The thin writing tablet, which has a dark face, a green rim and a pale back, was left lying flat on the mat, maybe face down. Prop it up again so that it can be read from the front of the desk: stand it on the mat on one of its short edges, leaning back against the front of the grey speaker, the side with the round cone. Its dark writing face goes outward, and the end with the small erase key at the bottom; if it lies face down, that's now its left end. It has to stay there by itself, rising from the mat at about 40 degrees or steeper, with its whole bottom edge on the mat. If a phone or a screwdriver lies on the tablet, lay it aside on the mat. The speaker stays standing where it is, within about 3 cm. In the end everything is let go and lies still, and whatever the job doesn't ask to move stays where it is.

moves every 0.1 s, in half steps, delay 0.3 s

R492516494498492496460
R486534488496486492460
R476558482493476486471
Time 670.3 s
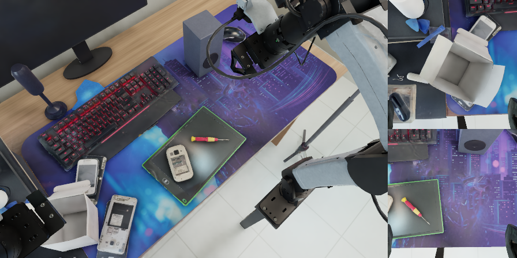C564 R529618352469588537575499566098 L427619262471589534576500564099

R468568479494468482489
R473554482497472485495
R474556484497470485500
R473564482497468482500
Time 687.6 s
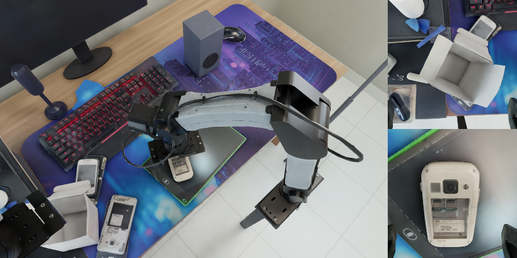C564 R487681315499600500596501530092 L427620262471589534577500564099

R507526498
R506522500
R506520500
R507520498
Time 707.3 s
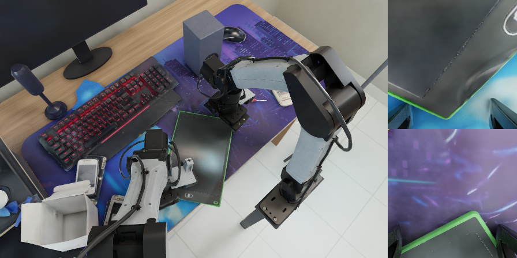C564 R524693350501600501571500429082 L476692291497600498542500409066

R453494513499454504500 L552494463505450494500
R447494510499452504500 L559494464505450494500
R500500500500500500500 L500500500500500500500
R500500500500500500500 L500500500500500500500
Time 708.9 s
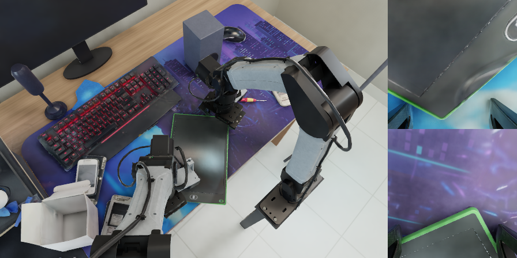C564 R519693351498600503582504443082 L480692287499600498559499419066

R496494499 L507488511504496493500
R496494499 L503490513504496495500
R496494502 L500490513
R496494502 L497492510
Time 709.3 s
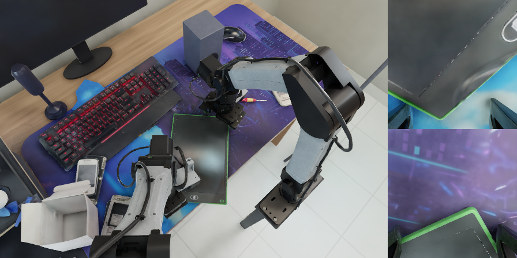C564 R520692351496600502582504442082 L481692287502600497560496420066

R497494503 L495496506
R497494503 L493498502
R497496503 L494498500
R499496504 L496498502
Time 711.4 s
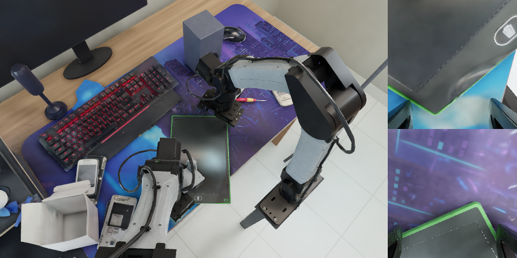C564 R517690352493600504586508450082 L486691284502600498570497429066

R465514494495464496500 L550506469500464494500
R462512492495464496500 L550506472498464493500
R461514491494464495500 L550506474498464493500
R459514489494464495500 L549506476498464496500
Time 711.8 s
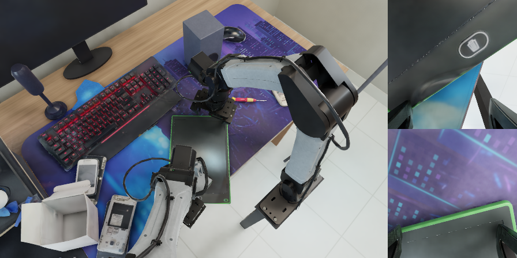C564 R512690353492600505593509464082 L492691280502600498580497440066

R458516491495466496500 L551506477498464496500
R459516489495466496500 L548506483500464494500
R458516488495466496500 L544506485500464494500
R458516488494464495500 L543506486498464496500
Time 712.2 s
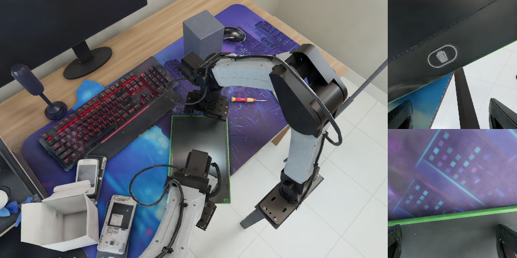C564 R506690352493600504598508481082 L499691278503600498589497454066

R456516487494464495500 L544506488498464496500
R456516487494464498500 L546506495502464494500
R457518482494464498500 L547506500508466491500
R459518481494466498500 L544508500517466486500
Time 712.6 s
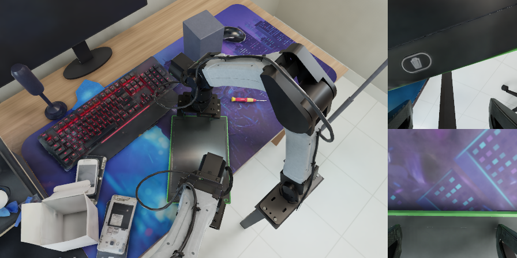C564 R500689352493600503600507497082 L505691277503600500595497470066

R460518479493466496500 L541510495524468484500
R460518477493466496500 L536510488524468481500
R460520477493466496500 L535508493524468481500
R461520475494468498500 L528508495520462480500
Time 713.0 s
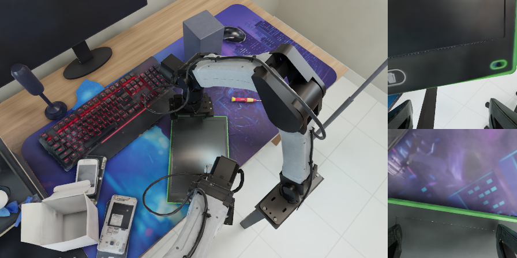C564 R495689351493600502599507513082 L512691279508599510599493486066

R464520475494468498500 L524506497515458482500
R467520475493470496500 L518504500514456480500
R468520476493472496500 L519502503512454479500
R468520476493472496500 L513500503511454478500
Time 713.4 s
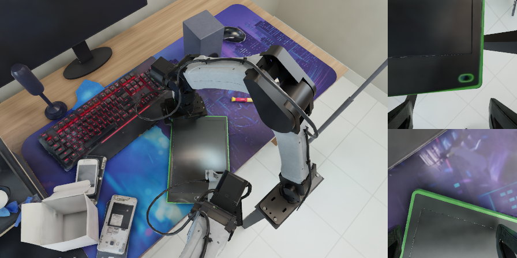C564 R489689349493600502596507528082 L519691281517595527598482500066

R469520474494472495500 L513498506512454476500
R468520476494472495500 L512498507511454475500
R468522476493472496500 L511498509509456474500
R470522477494472498500 L510498513510456472500
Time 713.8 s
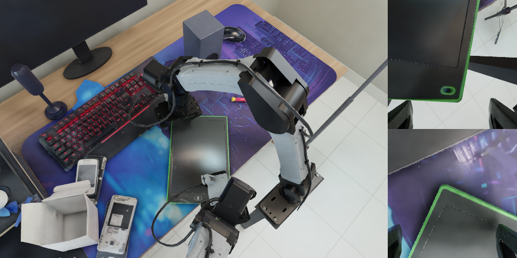C564 R485689347493600501591506541082 L523691284522589540593469519066

R471522478493472496500 L510498516510458469500
R471520476494470495500 L507500516507458470500
R468522476494470495500 L504506514504458470500
R469522474494468495500 L504510514503460471500
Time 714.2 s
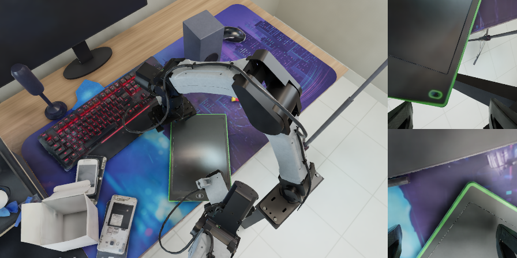C564 R481689345493600500585506552082 L527688288525582552581453535066

R471524476493468496500 L503520513500462472500
R471524476493468496500 L501522514499462470500
R472524474494468495500 L501522514499464467500
R472524471494466495500 L501524514497466466500
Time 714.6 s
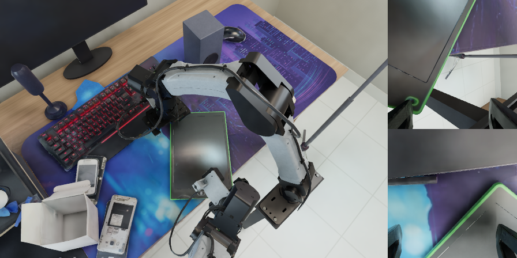C564 R477689343494600500577505563082 L529684295529572564561435545066

R473524470495468496500 L500526513495468469500
R481524473495474496500 L495528503492476478500
R485524474494478495500 L493526502493478481500
R487524476494480495500 L496520505496482483500
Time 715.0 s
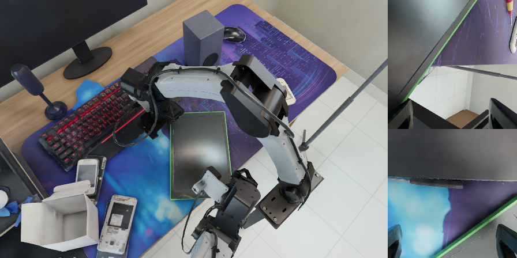C564 R474689341495600499567504574082 L532683300530563572538423551066

R485524477494480495500 L496524505494482485500
R487524476494480495500 L496522505496484486500
R485524474494480495500 L496518507497484485500
R486526473494480495500 L498516509497486485500
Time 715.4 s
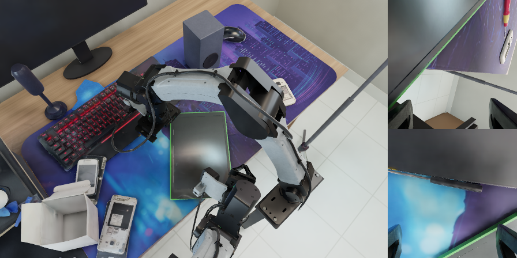C564 R472689339495600499559504580082 L532684303530560574522420555066

R489526475494484495500 L496518507495488488500
R491526479492488494500 L495516503495492493500
R494526485492492494500 L496512502498494496500
R493526486493496496500 L497510500
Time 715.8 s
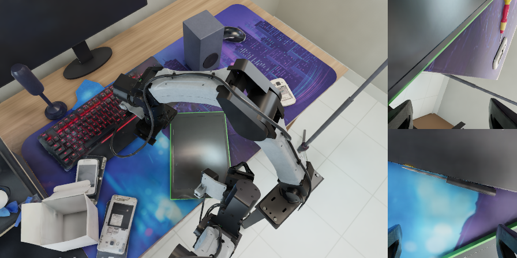C564 R470689337495600499552504585082 L533684304530557576511418557066

R496526486493496496500 L497512500
R497526485492496494500 L496512499
R496522486494498495500 L496510499
R495512491 L497510497
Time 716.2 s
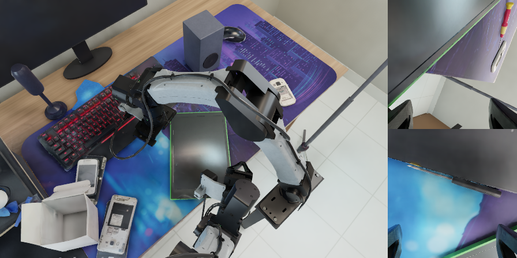C564 R470689336495600499550504586082 L533685305530557576507419558066

R497502495 L497510497
R497496500 L495510496
L495510496
L495510496
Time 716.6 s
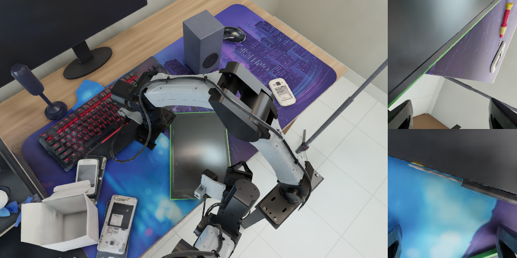C564 R470692335498600496549505587082 L533685305530556577506418557066

L495508496
L495508496
L495508496
L495508496
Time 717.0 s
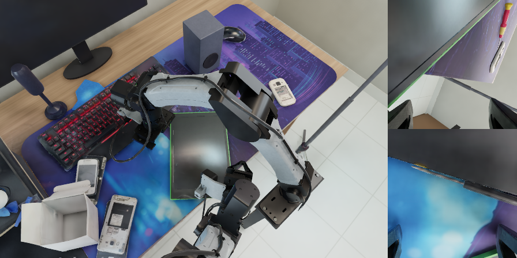C564 R470692335497600496549505587082 L533685305530556577506418557066

R500484497 L494494492497500503500
R500468494 L491480489496500505500
R509462518502506501500 L479462472496504507500
R516460540502510504500 L471448460498508509500
R528468560503514505500 L464450449501512508500
R537470581503518505500 L461456447504514508500
R527472562505512507500 L478466464505512504500
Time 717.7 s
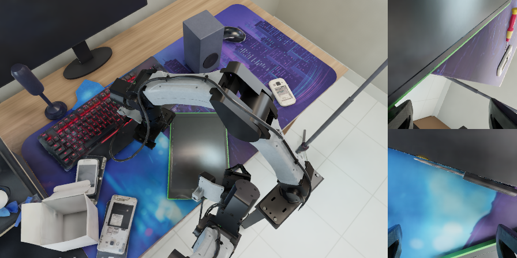C564 R471690334500600495549505587082 L530685302527562574510422562066

R523472553505508507500 L487484468505514504500
R520474548505506507500 L490496471503514503500
R521474546505506507500 L486504467500514503500
R516474543505506507500 L494494479503512500500
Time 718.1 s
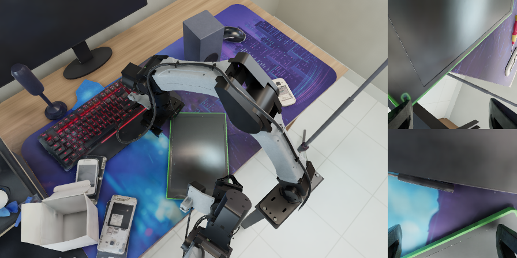C564 R476689344500600494558505581082 L523682294524566571517425564066

R511482530505502507500 L503494490505512497500
R503490521505500507500 L508500496505512497500
R504496517505500504500 L510502501505510494500
R507502516 L510508498503510497500
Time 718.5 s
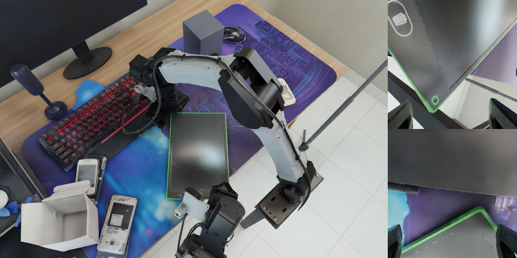C564 R480689350500600494561505579082 L519686290522569569522427565066

R511506515 L508508496501510496500
R514510514 L510506498503510497500
R517512511 L511502499504508495500
R518516507 L513496497502508494500
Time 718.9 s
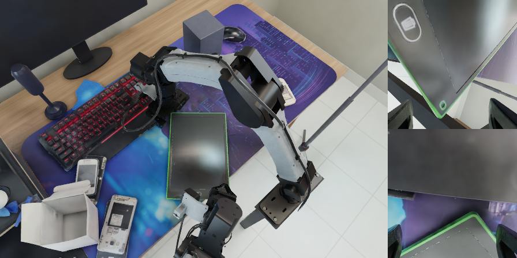C564 R479689352498600495561505579082 L519688290523568569523427564066

R517520504 L513490497502508494500
R517520501 L513486500502508494500
R518518500 L513486500504508495500
R518516500 L513486500504508495500
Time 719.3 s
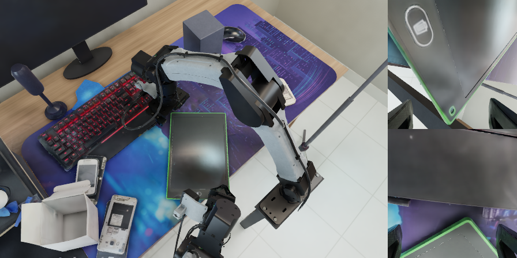C564 R479690353496600497561505579082 L518690289523569569524427564066

R517514501 L510486501504506495500
R517514501 L507486501504504495500
R517514501 L506488502504502495500
R514512502 L503490503
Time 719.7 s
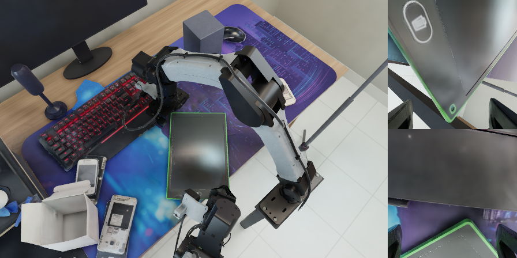C564 R479690353496600497561505579082 L519690289525569568525427564066

R509506502 L500496500
hold
hold
hold
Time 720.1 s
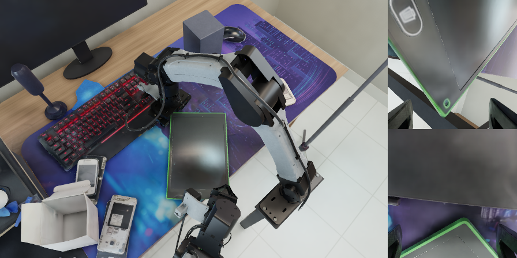C564 R480692353497600496561505579082 L520689289527567569525426563066

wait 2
R501498496499508502500 L487500515
R502498491499512502500 L474500528
R496496483500510500500 L489500525
R492496475500506500500 L516502516502508501500
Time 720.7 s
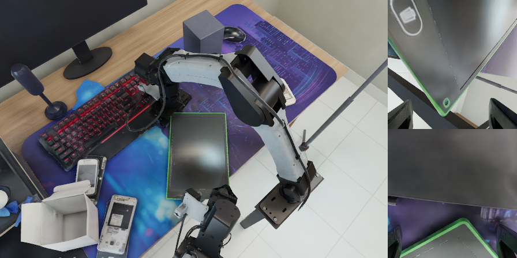C564 R481692353497600496561505579082 L519689289527567569524426563066

R486496467500500500500 L538502511503510500500
R479496459498496499500 L546498510503510500500
R472496450497494500500 L555496509503510500500
R467494446496492502500 L555492515504508498500
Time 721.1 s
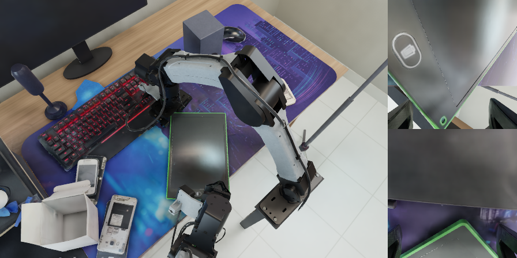C564 R481692353497600497563504578082 L516689292526566570523425562066

R468494447496492502500 L553490518505506497500
R470494449496494502500 L550492518505504497500
R470494446496494502500 L549494520505504497500
R470494446496492502500 L549492523505504497500
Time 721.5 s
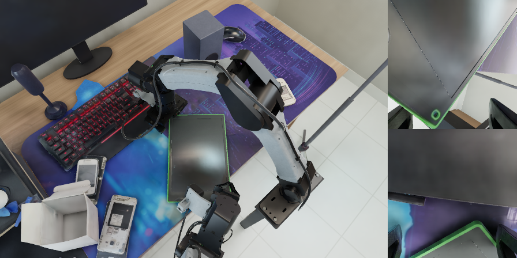C564 R477693348498600498559503581082 L523689292531566569527425560066

R471494444496492502500 L548488524507502498500
R472494443496492502500 L548486527508502496500
R472496440496492502500 L547486531508502496500
R473494438494492500500 L544486535508502496500
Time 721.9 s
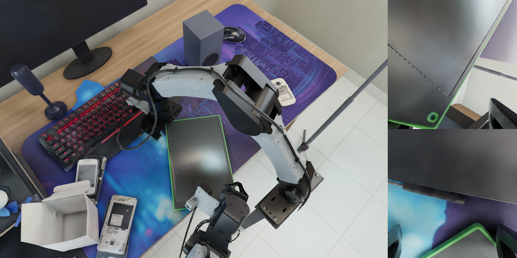C564 R474693342498600498554503584082 L529690292535565568529424558066

R476494435494492500500 L544486535510502498500
R477494437494494500500 L541486535510502498500
R484496447494498500500 L528486532508498499500
R486496452494498500500 L525488529507498501500
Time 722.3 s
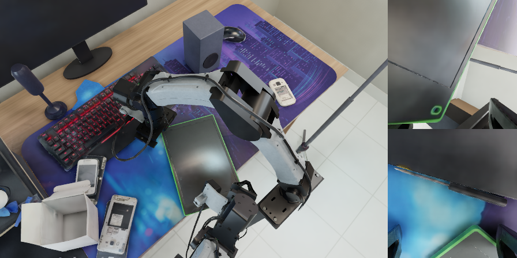C564 R470693336497600498549503587082 L535690293539563567530423556066

R490496453493500499500 L522488529507498501500
R490496453493498499500 L524490531507498501500
R493496452493498499500 L522490529507498501500
R495496459492500501500 L517492527507498501500
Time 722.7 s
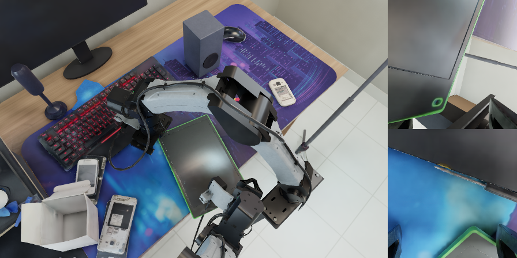C564 R468693332497600499545502589082 L539689295541562567530422554066

R496496458492500501500 L515494526507498501500
R496496458493500499500 L516494524506498502500
R497496453493500499500 L519496524507500504500
R498494456493500499500 L515496523507500504500
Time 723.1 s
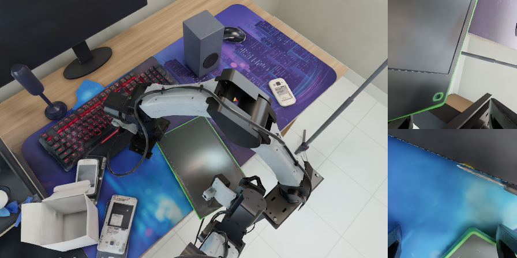C564 R467693329497600499543502590082 L541689296543561567530421553066

R498494462492502501500 L512498520505498504500
R500494466490502499500 L509498518505498504500
R501494467490502499500 L509498518505498504500
R501494467490502499500 L509500518505498504500
